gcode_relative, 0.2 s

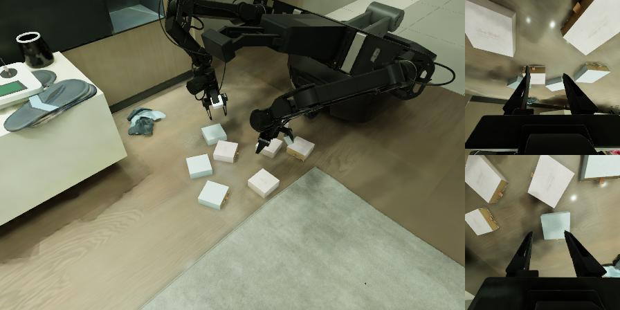R 260 -179 149, -2 24 -97, 88 -45 -13, 59. L 241 58 124, 17 -24 -96, 82 57 0, 59. Camera 862 617 948, -45 -52 -73, -76 65 0

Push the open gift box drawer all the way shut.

T1 G91 G1 X-0.8 Y0.2 Z0.0 A-0.3 B0.0 C0.0 S59.7
T2 G91 G1 X0.0 Y0.0 Z0.0 A0.0 B0.0 C0.0 S60.1
